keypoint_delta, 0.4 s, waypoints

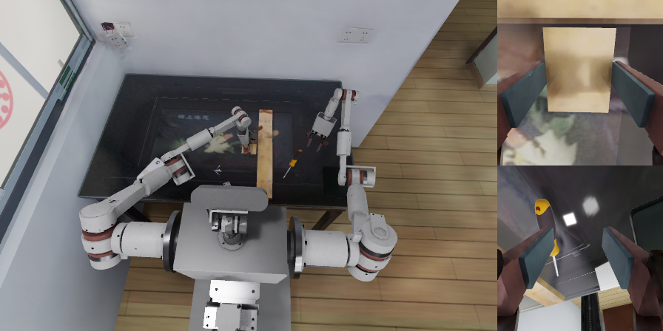R 326 1148 701, -14 97 -22, 84 0 -54, 47. L 1 1234 743, 17 99 0, -4 1 -100, 60. Camera 1260, 0 89 46, 100 0 0

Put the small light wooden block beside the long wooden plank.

R496501500495499503503499498 L502513499501499510500499488
